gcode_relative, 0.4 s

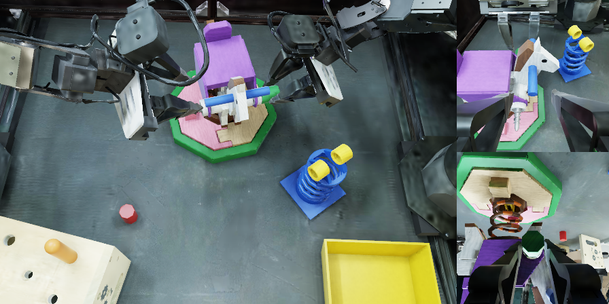R 129 -110 138, -15 68 -72, -96 -27 -5, 26. L 58 25 230, 25 -80 -55, -96 -26 -7, 38. Camera -261 -11 699, 44 -4 -90, 1 -100 5

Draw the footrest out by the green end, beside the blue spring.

T1 G91 G1 X0.0 Y0.0 Z0.0 A0.0 B0.0 C0.0 S0.0
T2 G91 G1 X8.1 Y-21.3 Z-6.6 A-0.7 B-1.0 C0.5 S37.0
